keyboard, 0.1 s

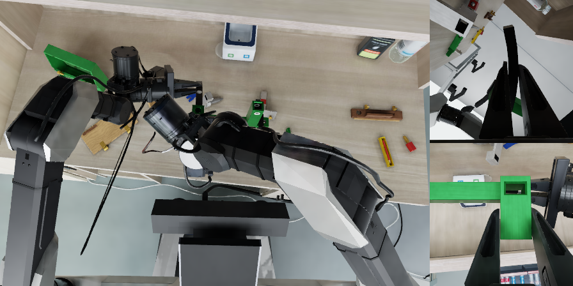R -38 634 210, -4 80 59, -100 -7 4, 26. L -46 706 312, 95 26 17, 9 -75 66, 8. Camera 830, 0 97 23, 100 0 0

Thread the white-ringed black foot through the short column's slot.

R> s1 x26 L> a1 f1 w2 x8
